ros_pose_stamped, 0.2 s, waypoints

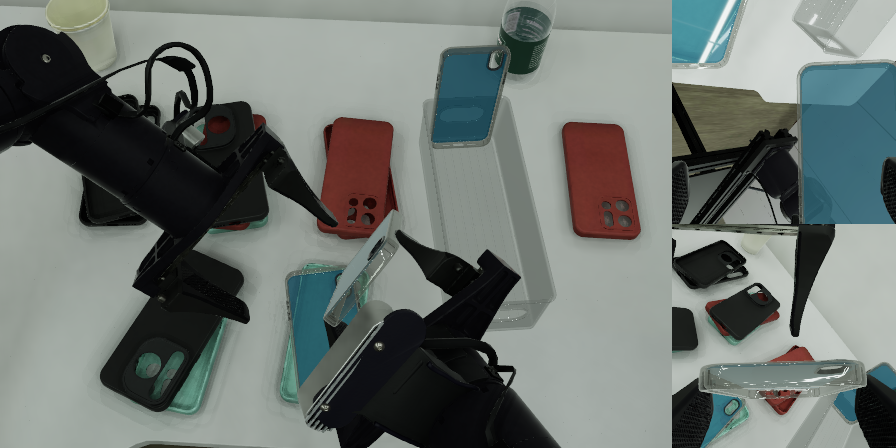R 229 -38 241, 80 44 -41, 60 -58 55, 74. L 267 37 201, -17 -73 -67, 58 -62 53, 98. Camera 20 -28 691, 50 4 -86, 8 -100 0
right_pose: {position: {x: 0.2289, y: -0.0381, z: 0.2415}, orientation: {x: 0.703, y: 0.458, z: 0.542, w: 0.038}}
right_gripper: {position: 0.0743}
left_pose: {position: {x: 0.2673, y: 0.0373, z: 0.2006}, orientation: {x: 0.878, y: 0.247, z: -0.200, w: 0.357}}
left_gripper: {position: 0.0985}

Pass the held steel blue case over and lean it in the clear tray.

right_pose: {position: {x: 0.2791, y: -0.0616, z: 0.2548}, orientation: {x: 0.780, y: 0.363, z: 0.503, w: 0.079}}
right_gripper: {position: 0.0639}
left_pose: {position: {x: 0.2682, y: 0.0637, z: 0.1758}, orientation: {x: 0.929, y: 0.225, z: -0.147, w: 0.253}}
left_gripper: {position: 0.0998}
